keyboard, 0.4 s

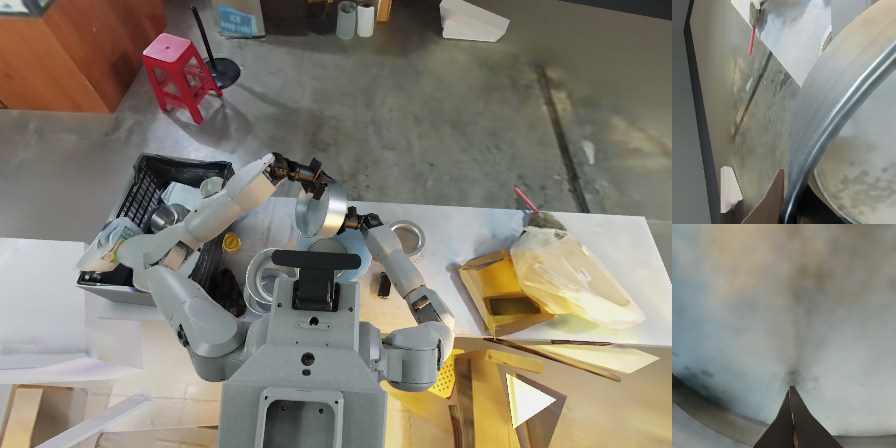R -49 1154 648, -91 -40 -12, -4 -19 98, 0. L -4 1009 709, 81 56 14, -47 78 -41, 4. Camera 1467, 1 88 48, 100 -1 0

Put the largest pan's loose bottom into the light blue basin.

R> a10 r15 L> x4
